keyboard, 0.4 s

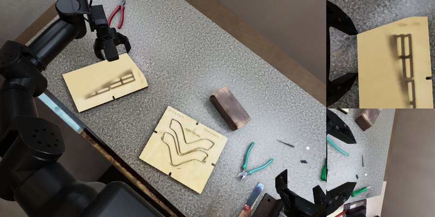R 462 776 -57, 39 59 71, 88 -3 -47, 103. L -216 934 458, 3 100 -8, -95 0 -31, 103. Camera 930, 0 98 22, 100 0 0

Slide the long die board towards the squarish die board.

L> r5 w2 x1
